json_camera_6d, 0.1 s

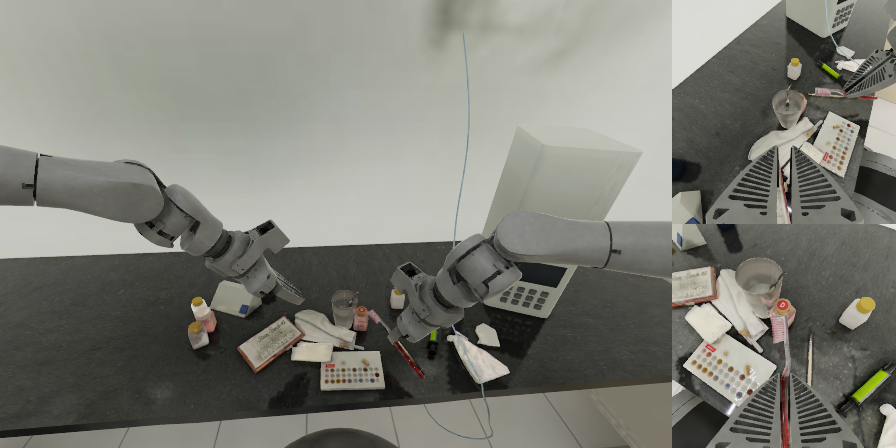R 143 274 654, -22 63 74, 84 -27 47, 9. L -94 173 650, 48 56 67, 53 43 -74, 15. Base. Camera 650, 1 -86 -50
{"right": {"position": [0.143, 0.274, 0.654], "rotation": [-0.496, -0.726, 0.476, 0.841, -0.265, 0.472], "gripper": 0.009}, "left": {"position": [-0.094, 0.173, 0.650], "rotation": [0.702, -0.707, 0.091, 0.526, 0.428, -0.735], "gripper": 0.015}, "base": [0.000, 0.000, 0.000]}

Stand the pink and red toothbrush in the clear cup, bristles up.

{"right": {"position": [0.141, 0.250, 0.644], "rotation": [-0.460, -0.812, 0.359, 0.840, -0.266, 0.473], "gripper": 0.003}, "left": {"position": [-0.094, 0.174, 0.650], "rotation": [0.701, -0.707, 0.091, 0.526, 0.427, -0.735], "gripper": 0.015}, "base": [0.000, 0.000, 0.000]}
